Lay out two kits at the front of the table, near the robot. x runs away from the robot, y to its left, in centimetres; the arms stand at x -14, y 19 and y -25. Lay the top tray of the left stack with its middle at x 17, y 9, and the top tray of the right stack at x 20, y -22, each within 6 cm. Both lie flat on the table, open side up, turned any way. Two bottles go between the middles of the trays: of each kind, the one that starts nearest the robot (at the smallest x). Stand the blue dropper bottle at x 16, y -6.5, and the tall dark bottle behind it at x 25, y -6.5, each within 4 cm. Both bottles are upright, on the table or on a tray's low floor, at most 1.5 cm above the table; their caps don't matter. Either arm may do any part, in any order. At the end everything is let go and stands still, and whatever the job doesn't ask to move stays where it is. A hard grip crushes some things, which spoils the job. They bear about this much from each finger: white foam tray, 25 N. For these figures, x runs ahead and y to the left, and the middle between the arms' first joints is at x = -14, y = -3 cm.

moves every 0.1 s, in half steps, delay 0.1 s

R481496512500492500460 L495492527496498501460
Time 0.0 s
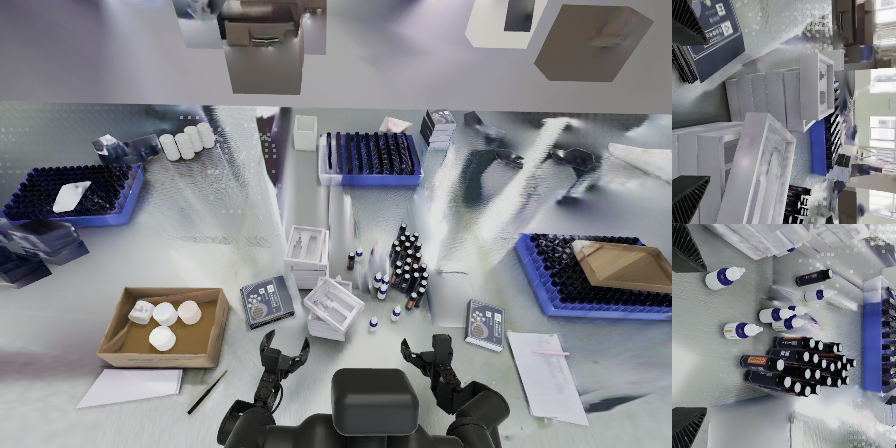C549 R581770362496558582600501504108e603756239 L473773370524527593597497475108e440746227

R463494525500484500460 L493484553494498503460
R437486544502472500460e550500580 L487458592495496505460e472566616
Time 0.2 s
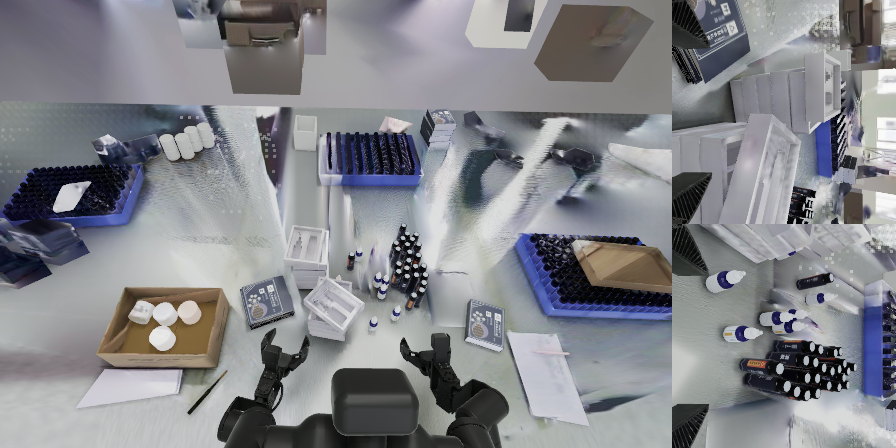C549 R578770364492558581600501509090e605757244 L473773374523531592597497476090e439750233

R420482556502464500460e564494605 L484452613491496505460e474574661
R417480563502462498462 L482438627495498507461
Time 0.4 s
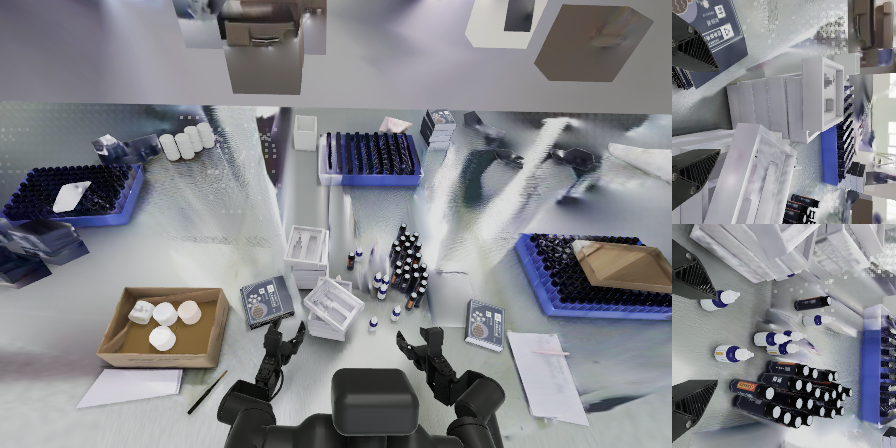C549 R570769370481558579598502522063e609757252 L471771384522537590597497478063e437757248

R414478565502462498472 L480438632495496505471
R412476566502462498484e544470625 L480444630492494503484
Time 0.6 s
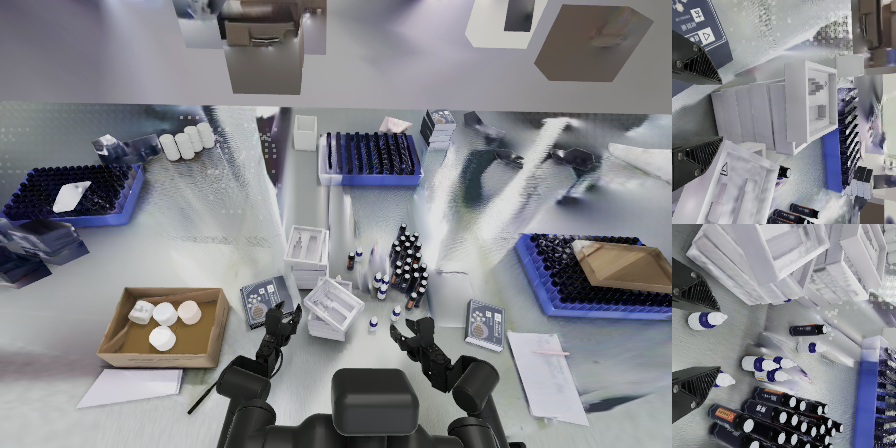C549 R561767376471558576594502535040e614756264 L470767396520541589598498479039e438763266

R411476564502460498494e546458621 L480442630492494503495
R415480565502460498500 L482446627490494503500e507470683
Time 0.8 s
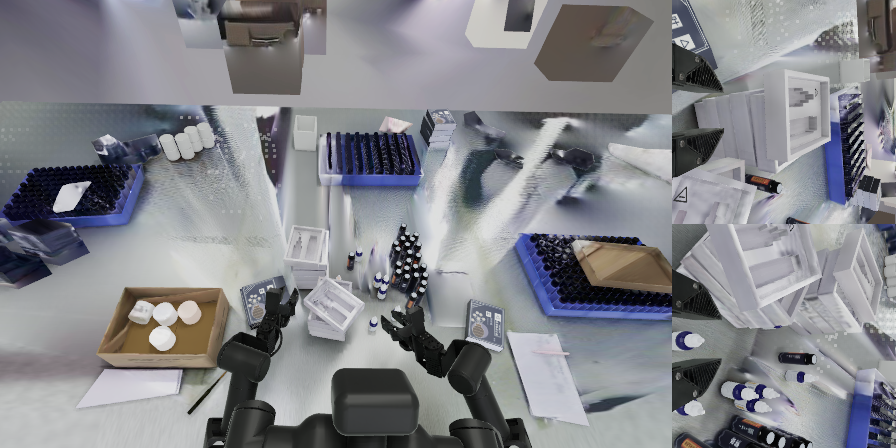C549 R551765382460558571588502548035e617752276 L467762409517545588598499481035e440763285

R415478565502462498500 L488446627490496501500e501448669
R415478563502462498500 L482452627488496503500
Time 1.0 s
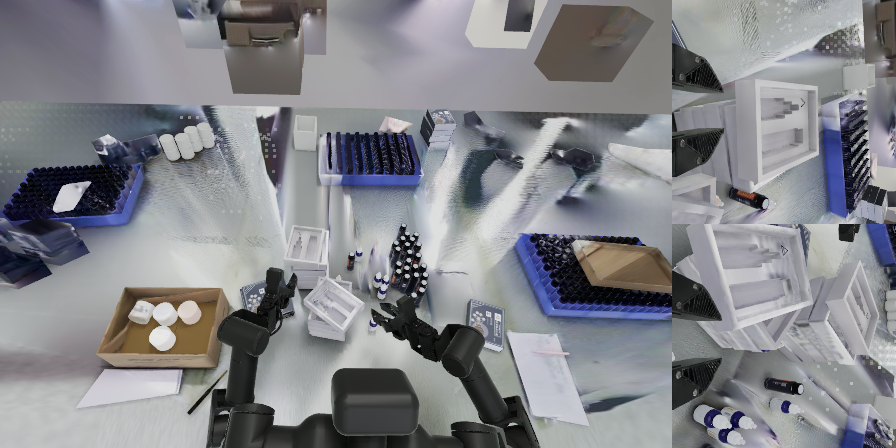C549 R542764388450558564580502560035e619748288 L466758421515549586599499483035e441759302

R417476563504464498500 L484456625488496503500
R434482553504470498500 L489464604490496503500
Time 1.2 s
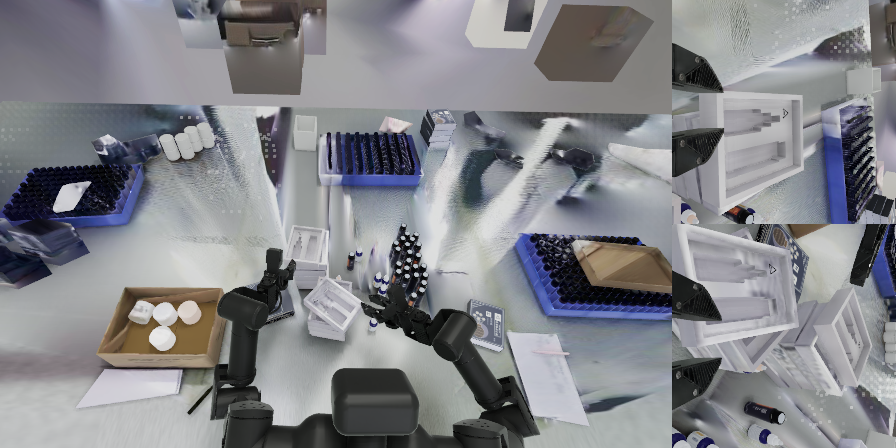C549 R535762393444558559573502568035e618745295 L464755430514552584599499484035e441754313

R444486539502476498500 L492474582490498503500
R471494522500488498500 L497488543e485456540
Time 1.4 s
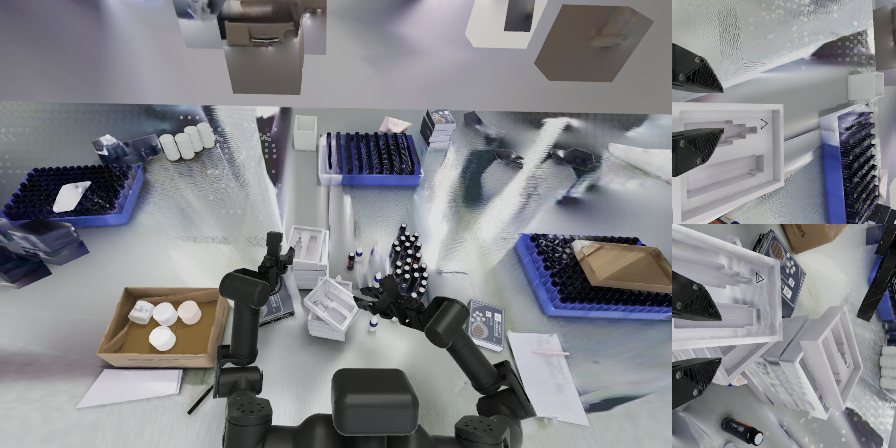C549 R528761398437558552564500576035e617741304 L463752442512556582599500485035e441746324

R489494507 L498492514e483482510
R498498502 L494502501
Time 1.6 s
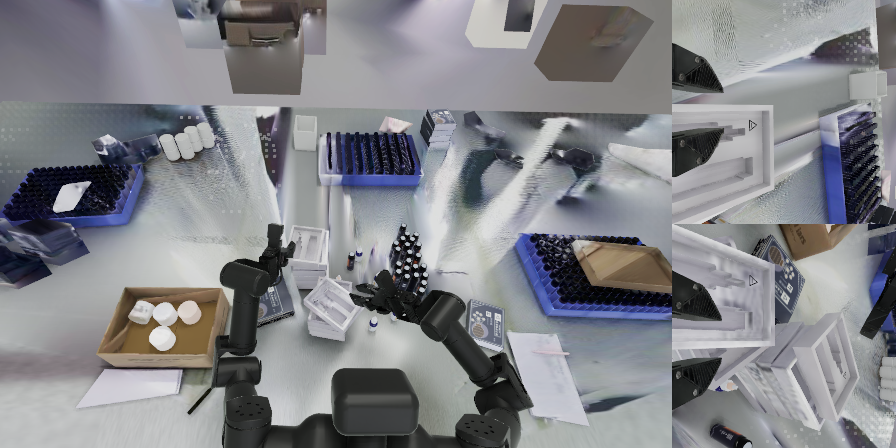C549 R527760399437558552564500577035e617740306 L463751444512557581599500485035e441744327

R498500500
hold
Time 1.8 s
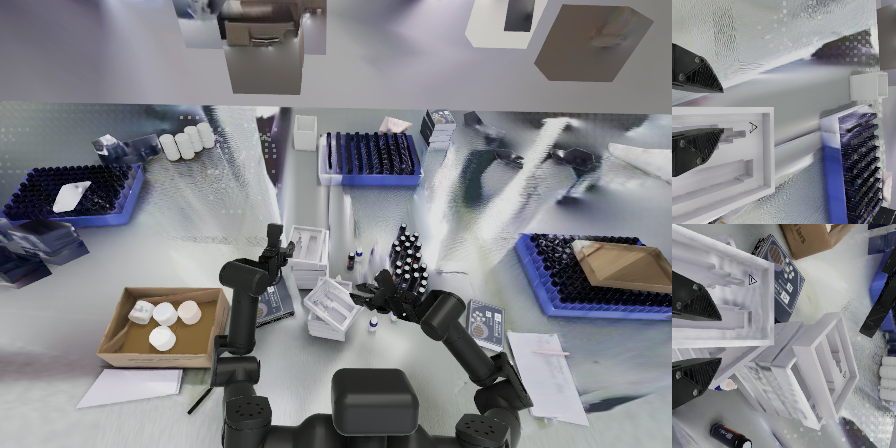C549 R527760399437558552563500577035e616740306 L463751444512557581599500486035e440743327

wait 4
R486520514 L505520522
R469540526 L509538541
R459552527 L508550547
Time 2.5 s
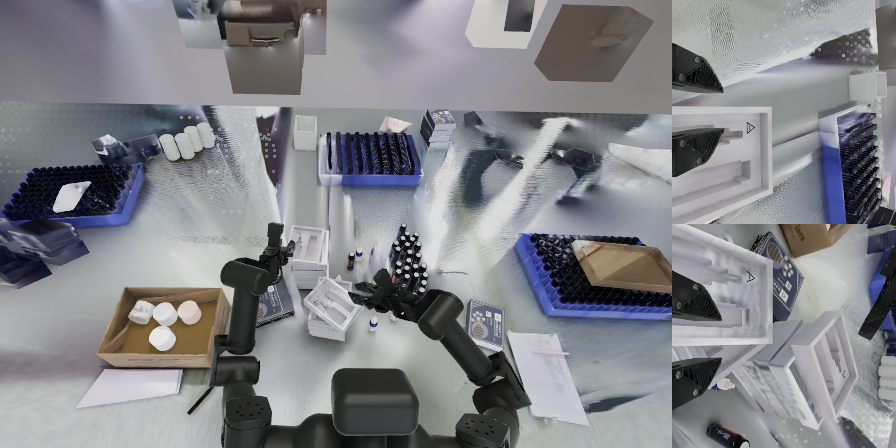C549 R524764402437558552564500577035e614740307 L464754448512557582599500486035e440742327

R459550529500502500500 L508548547
R471540524 L505538536
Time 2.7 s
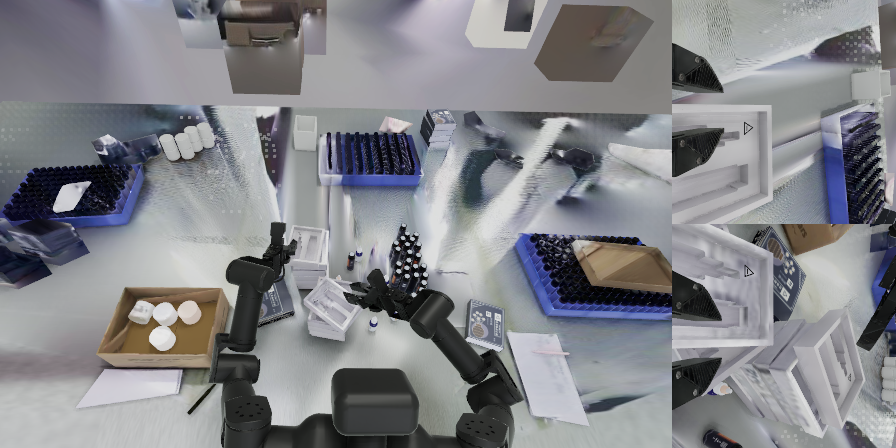C549 R520768406437557553564500577035e611742309 L464759453512557582599500486035e440741328

R478530515 L503528526
R491514507498500500494 L502510514500500500494e493492505
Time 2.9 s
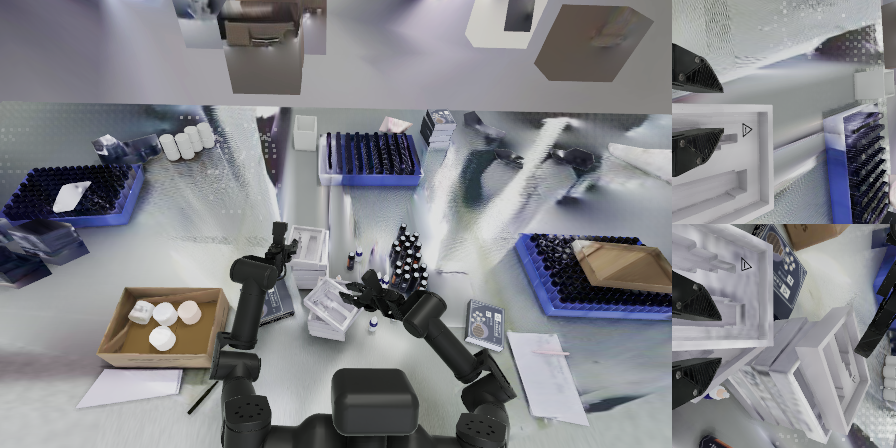C549 R518772407437557553564500577035e609743310 L465762456512557581599500485035e440740329

R496504501498500500494 L501502504500500500494e492496501
R500500502500500500488 L496498502502498500488
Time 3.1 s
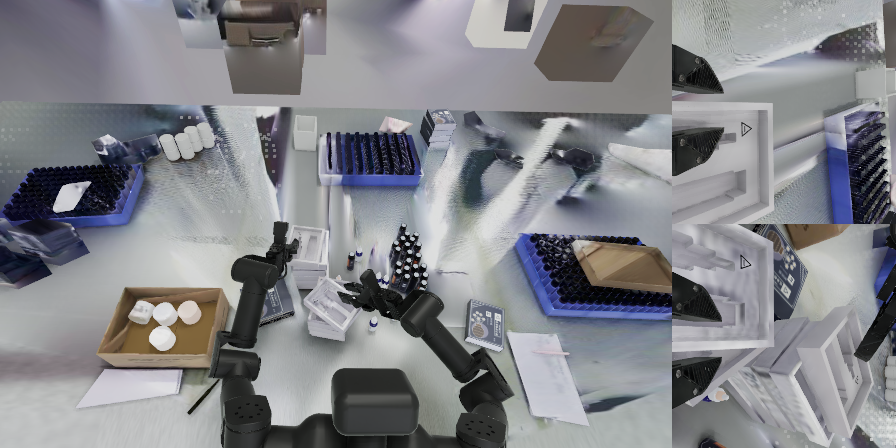C549 R517772407437558552564500577031e608743310 L465763456512557581599500485031e440740330

R500498502500500500488 L498500502502498500488
R502500500500500500488 L500500500500500500488
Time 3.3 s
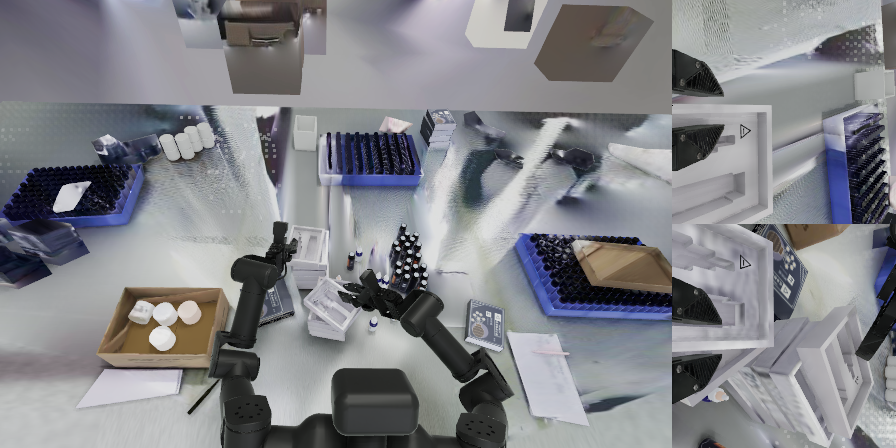C549 R517772407437558552564500577023e608743310 L465763456512557581599500486023e440740329

R502500500500500500488 L500496500500500500488
R500500500500500500489 L500496500500500500489
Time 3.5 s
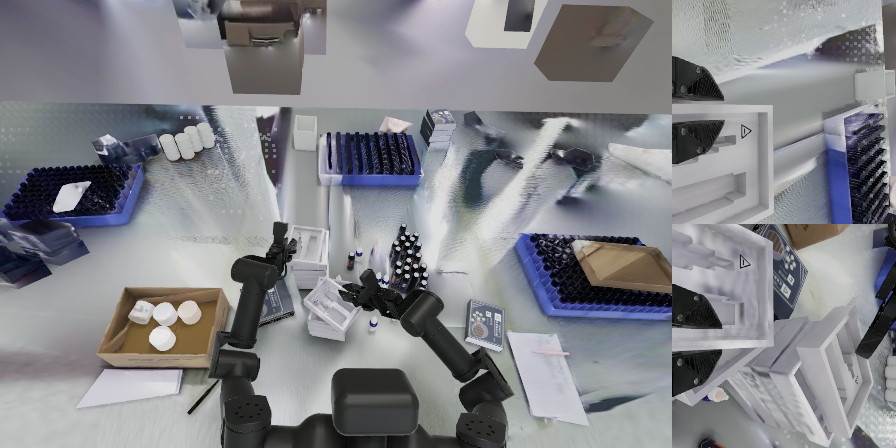C549 R517772407437558552564500577017e608743310 L465763456512557581599500486016e440740329

R502500500500500500491 L500498500500500500491
R502500500500500500495 L500500500500500500494
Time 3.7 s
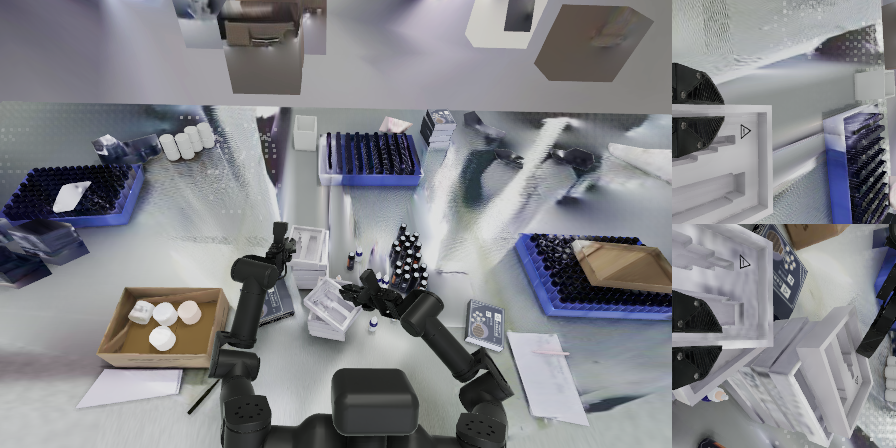C549 R517772407437558552564500577009e608743310 L465763456512557581599500486009e440740329

hold
hold
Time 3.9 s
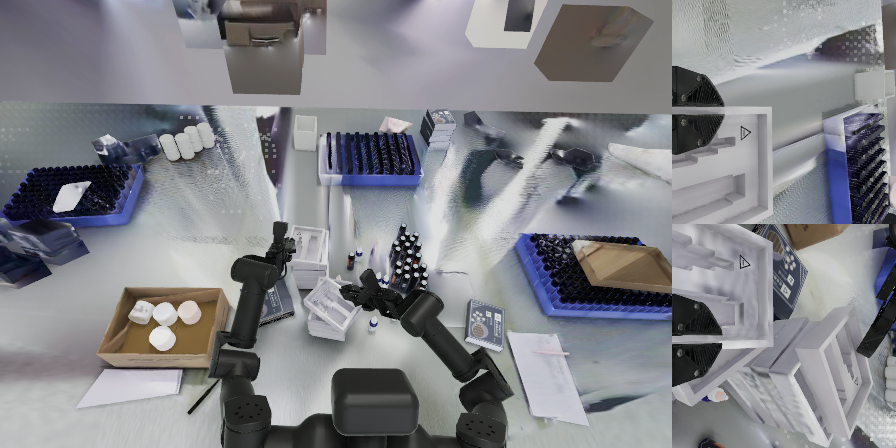C549 R517772407437558552564500577008e608743310 L465763456512557581599500486009e440740330

hold
R506480497 L501480494
R511460493 L502460488
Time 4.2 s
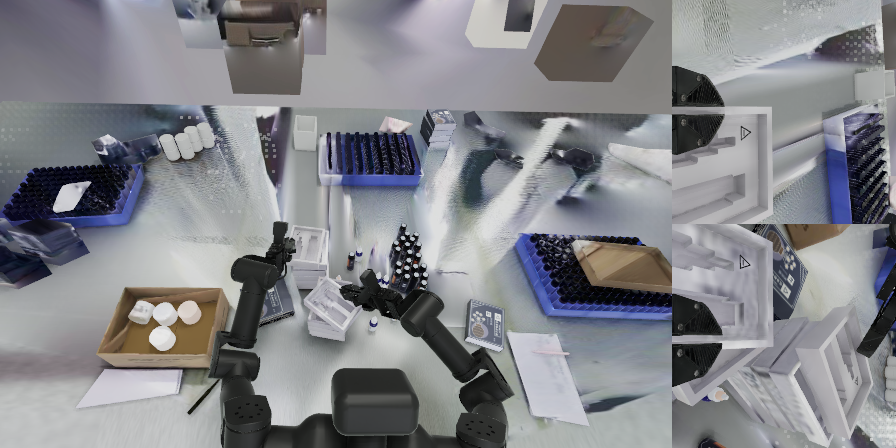C549 R517772406437558551564501577008e608742310 L465762455511557581599500486009e440740330

R530450486 L506450469
R548454478 L510456450
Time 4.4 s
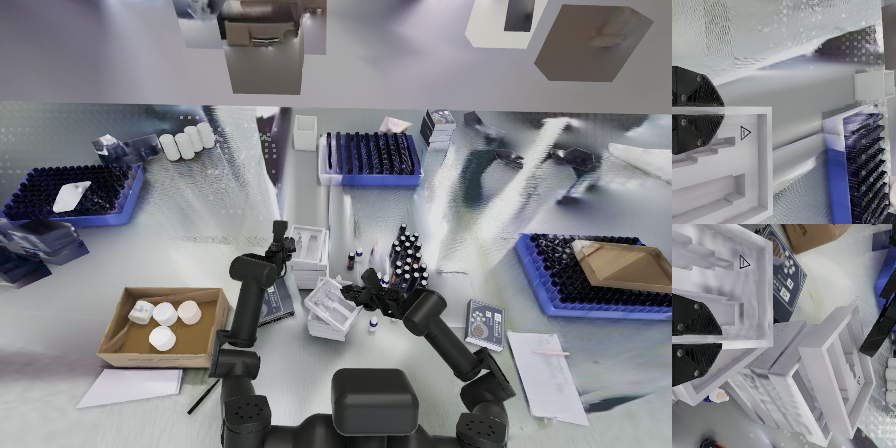C549 R519766405437558551563501577008e611741310 L465757453511557581599500486009e440740329

R536478485 L508480465
R514494496 L503494490e489502493
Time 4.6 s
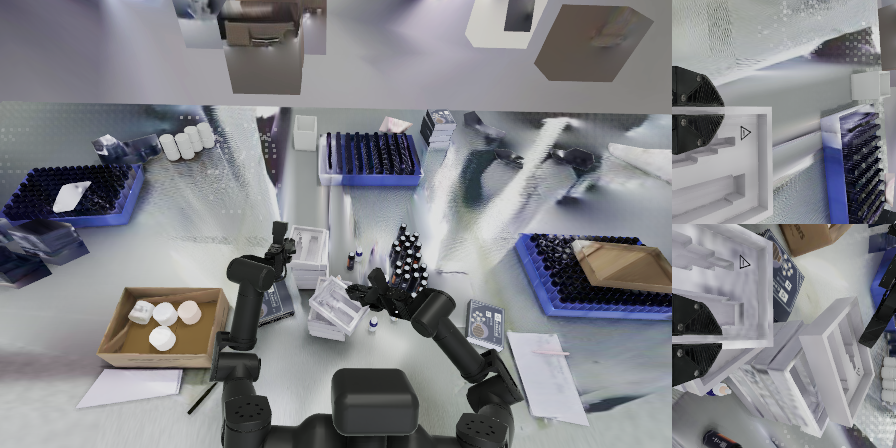C549 R524764403437558552564500577008e613741308 L466754448512557582599500486009e440741328

Le488496498
L496502501
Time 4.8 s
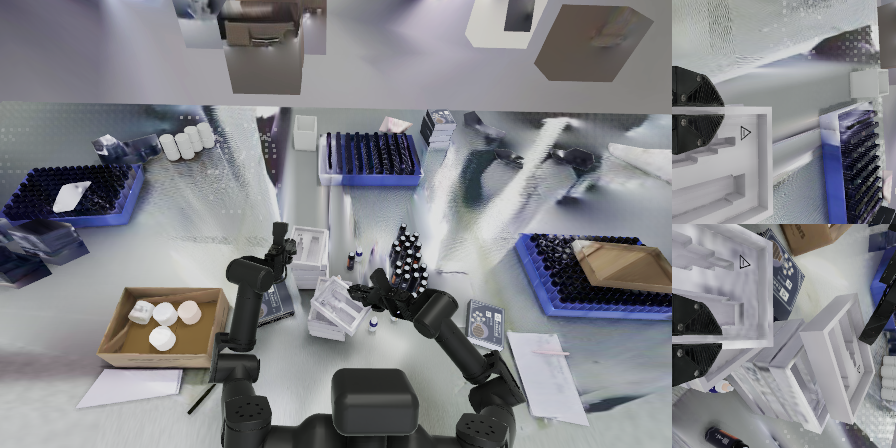C549 R524764403437558552564500577008e614741308 L466754448512557581599500486009e439742328

hold
hold
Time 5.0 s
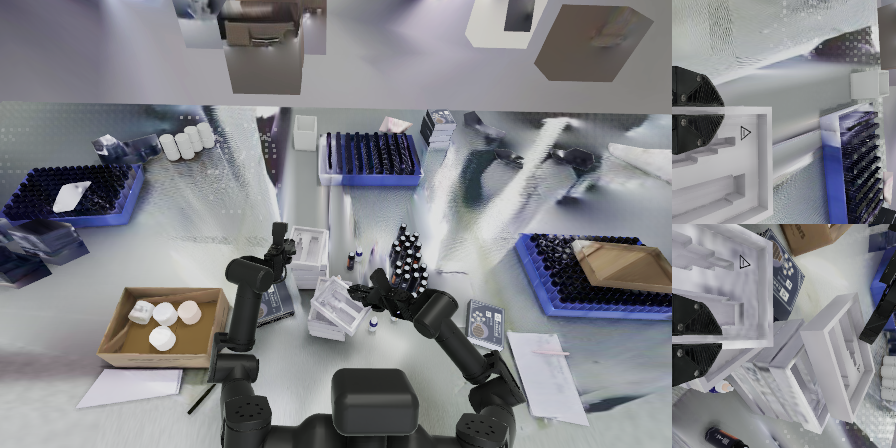C549 R524764403437558552564500577008e614741307 L466754448512557581599500486009e438742327

R521498491502506500500 L484504472504504499500
R540500481502510502500 L468508441506506499500
R566504463502516504500 L446516404508506499500
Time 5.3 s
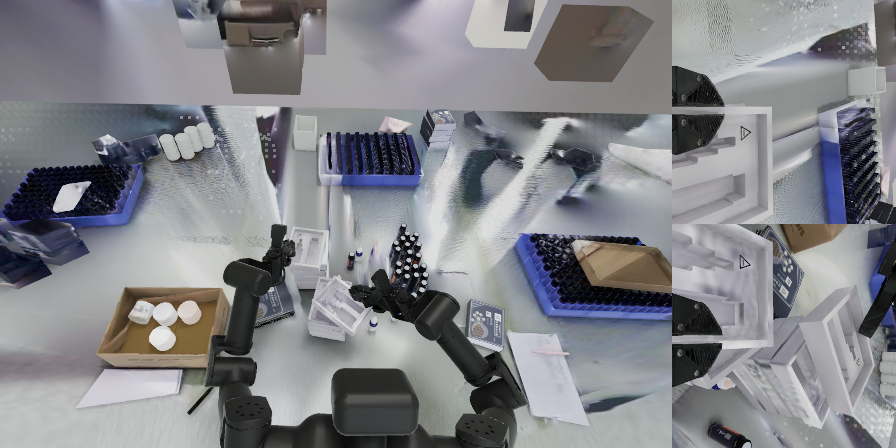C549 R527763401439557555567500575008e616742304 L463754443514555583599500483009e434745322

R583504453502522504500 L440518379510510499500
R594506446502524504500 L443524364510508499500e408528342
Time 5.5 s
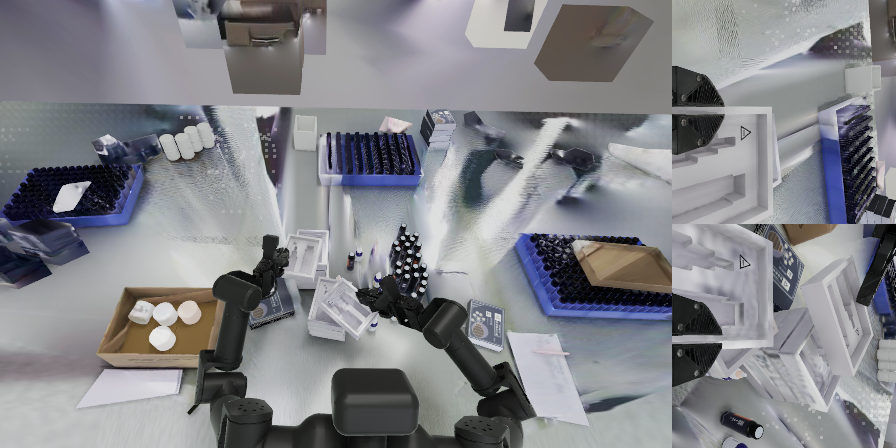C549 R535763397442555560572500569008e620743296 L458755431518551584598499479009e427749310

R596506444504524503500 L454526359510506499500e420516329
R595512442502524502500 L472532354508506501500
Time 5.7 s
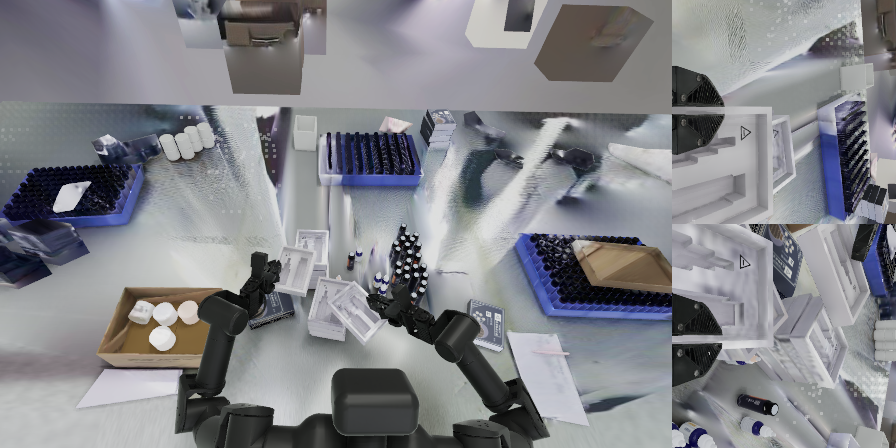C549 R543763393446553565577500564008e624744288 L455756421520548586597499477009e420751298

R593518438500524502500 L485534351506504499500
R591528438502526502500 L497534351506502499500
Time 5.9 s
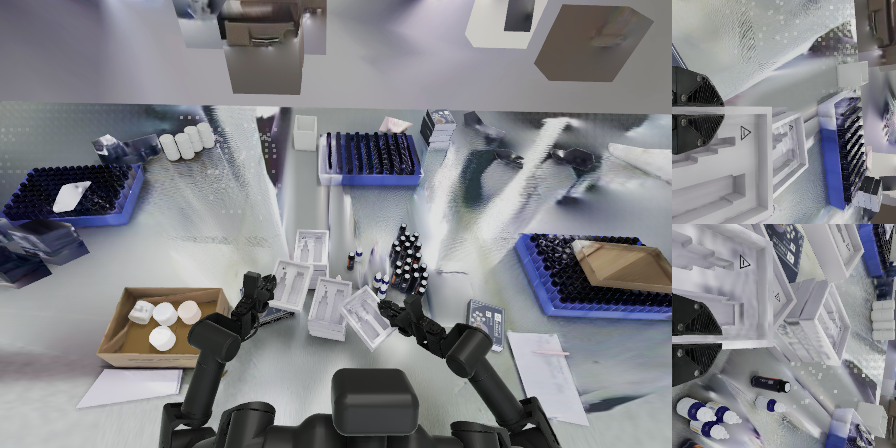C549 R554763386452551571583500556008e629742273 L453758403523544587597499475009e416751275

R588540434500526500500 L505536350506502499500
R578560434496524501500 L515540351
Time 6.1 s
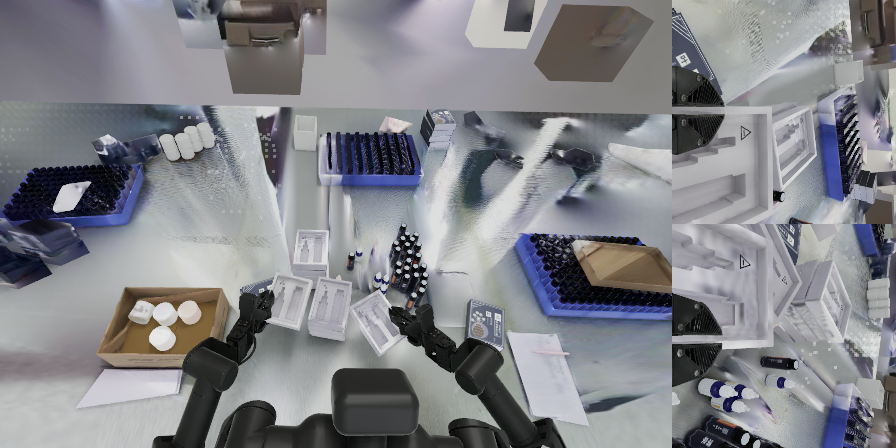C549 R561765382457550575587500550008e631741264 L453760393523541588597500474009e416750261

R571572437494524499500 L519542350500500498500
R558588436492524499500e473496401 L528552357498498498500
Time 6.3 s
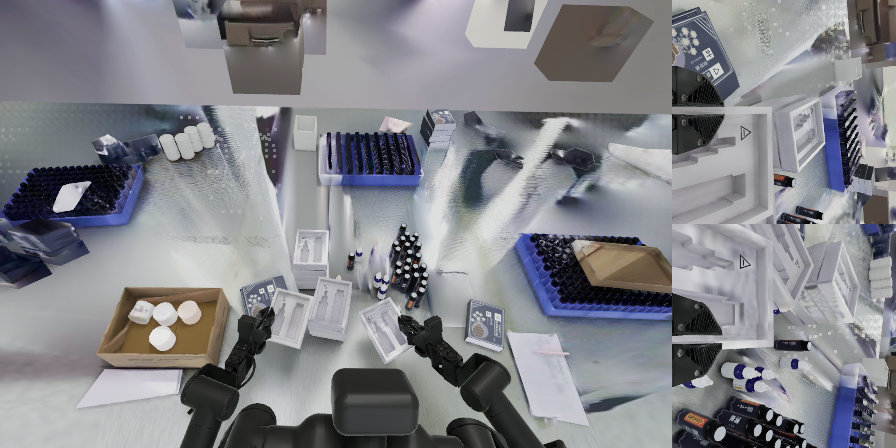C549 R571773374466551579592499540008e631739250 L455763375524538589597501474009e421742237

R551590439492522499500e465500412 L537568360494496499500
R545594440492522501500 L558594388486494500500
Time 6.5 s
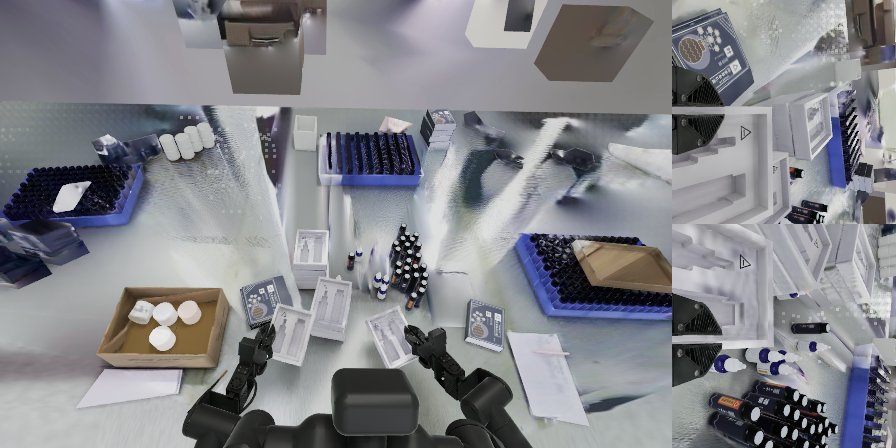C549 R575779370471552580594499534008e629738243 L456767365522538590597502475009e425736226

R543596444492522499500 L570614413478492501500
R537600445490520501500 L579620454478492499500e512528513
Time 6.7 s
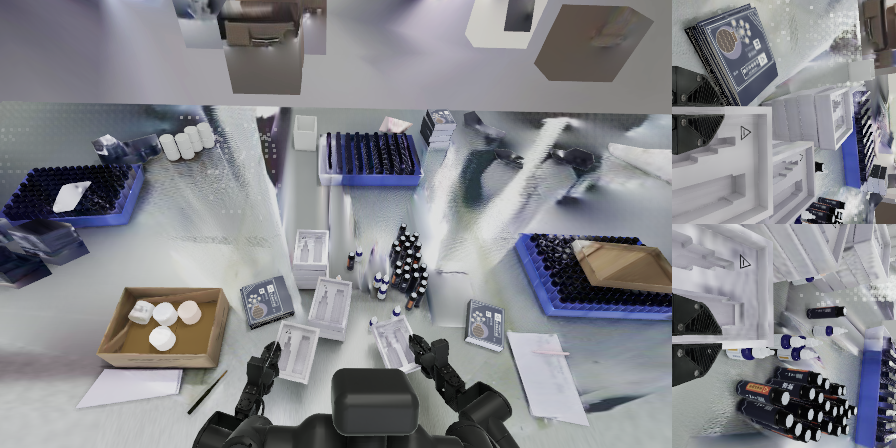C549 R582789364480554582597499525008e624738234 L463780353518545588598502479009e429730219

R532596448492518501500 L583624484478492499500e517568540
R521584461494514501500 L573612507484496500500
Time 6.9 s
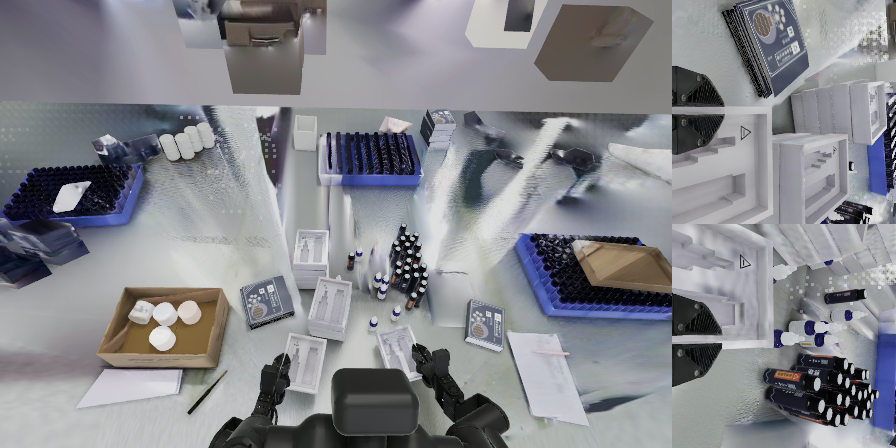C549 R584796361484555582598499520008e622738231 L468790351515550585598501482009e431733220

R511572472494508501500 L561598517488496500500
R504550487 L534574514494498499500
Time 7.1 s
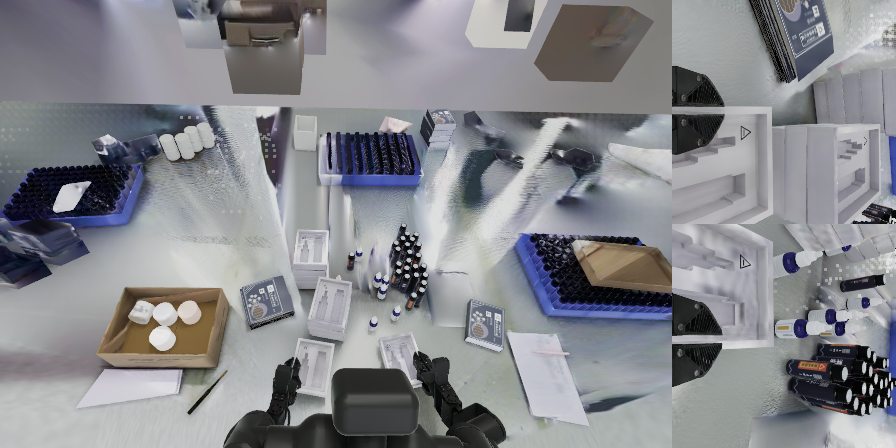C549 R587806357488557581599500515008e619739228 L476804352513556582599500484009e434742225

R499536494 L519552510498500498500
R496520501 L504532503
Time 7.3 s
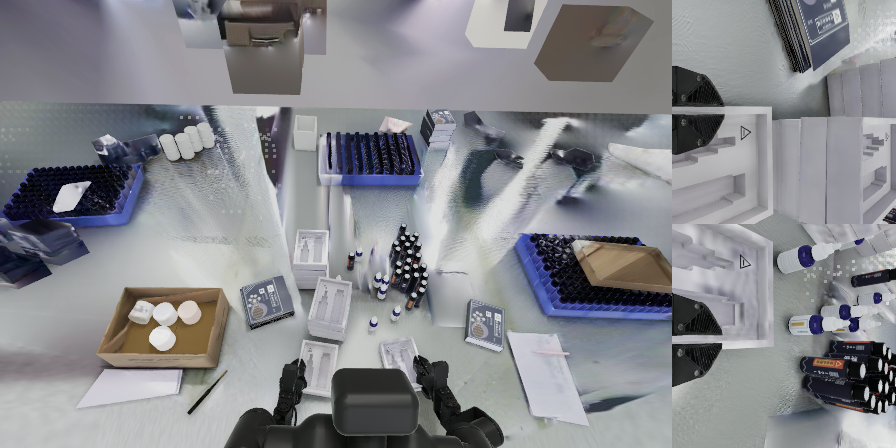C549 R587809356488558581599500515008e618740228 L478808353513556582599500484009e436745228

R496514501 L504516499e486504514
R496506502500500502526 L502504500500500500525e479500513
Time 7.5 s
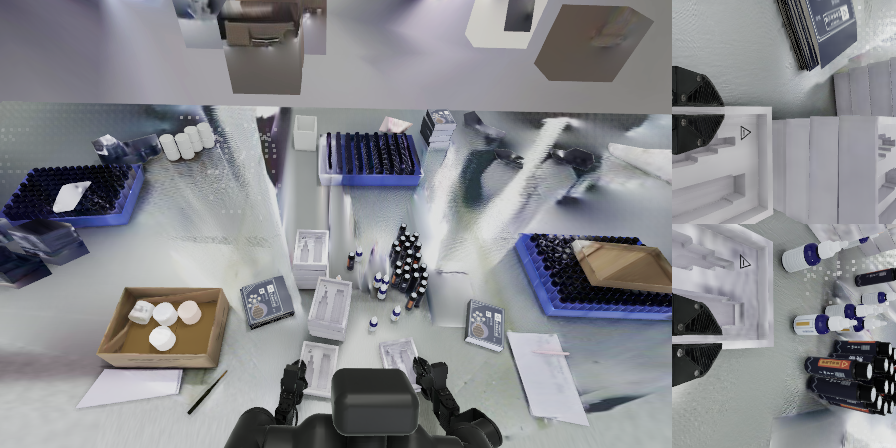C549 R587811356488558581599500515008e618740228 L478811353513556581599499485009e435746229

R496504501500500502526 L502504500500500500526
R496500501500500500520 L502502500500500500520
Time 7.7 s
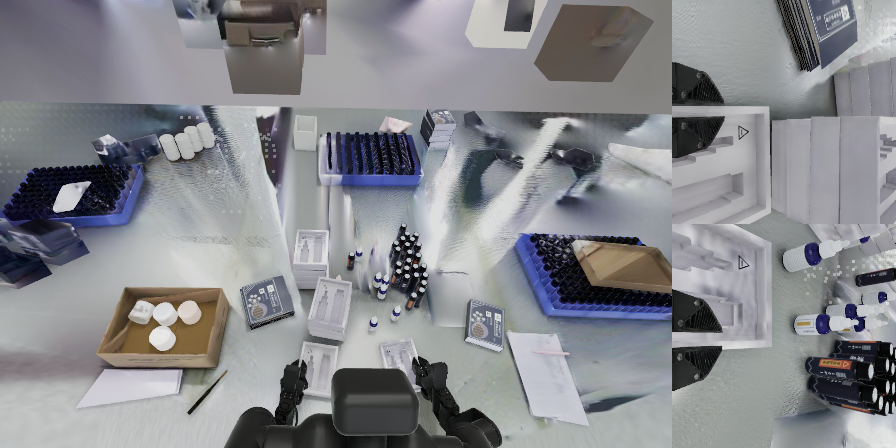C549 R587811356488558581599500515027e618741228 L479811354513556582599500484026e434746230

R496502501500500500508 L500502498498500500508
hold
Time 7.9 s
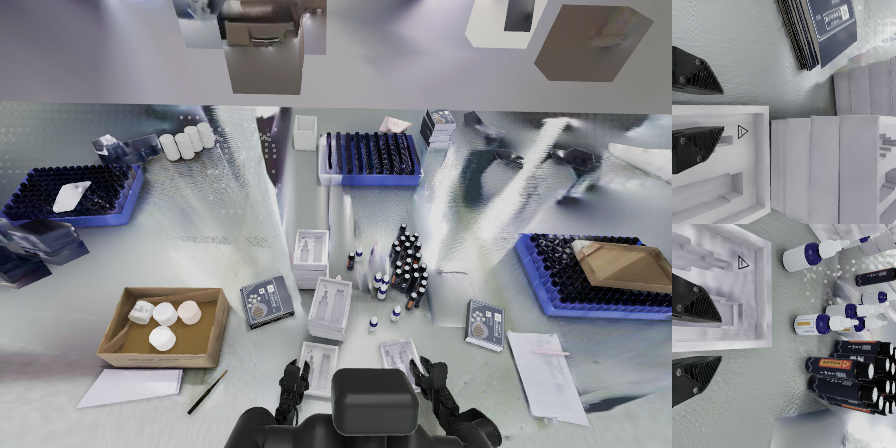C549 R587811356488558581599500515033e617741228 L479812353513557581599500484033e434746230

hold
hold
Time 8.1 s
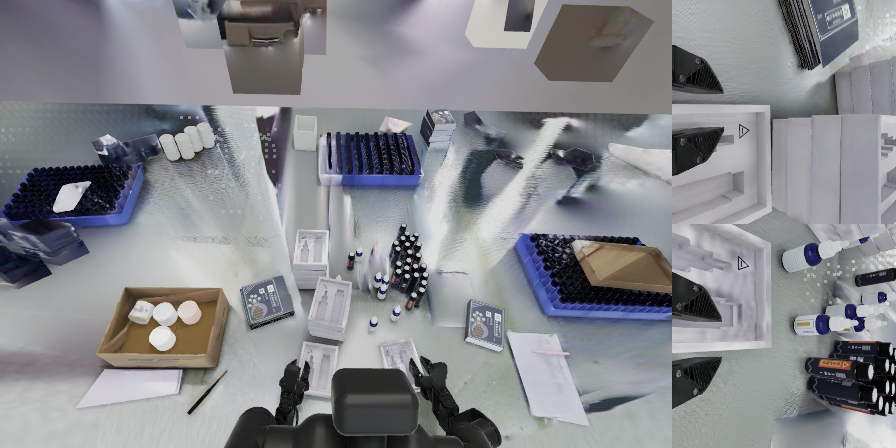C549 R587811356488558581599500514034e617741228 L479812353513557581599500484033e434746230

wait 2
R501482492 L497480490
R502462484 L498460482
